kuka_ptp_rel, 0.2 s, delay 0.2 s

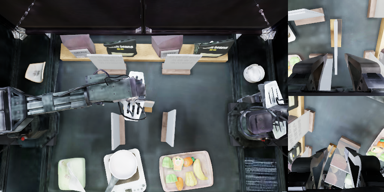R joints -19 -54 35 0 83 -37, 54 -305 283, 14 40 -91, -93 -27 -27, 31. L joints 11 17 -15 -1 87 -164, 81 22 203, -1 0 -100, 100 -9 0, 36. Camera 3 -1 865, 14 0 -99, 1 -100 0

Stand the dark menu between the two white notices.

R: GRIP(31.9)
L: PTP_REL {A1 -0.01, A2 -0.11, A3 0.83, A4 0.03, A5 -1.00, A6 -0.21}
L: GRIP(29.7)
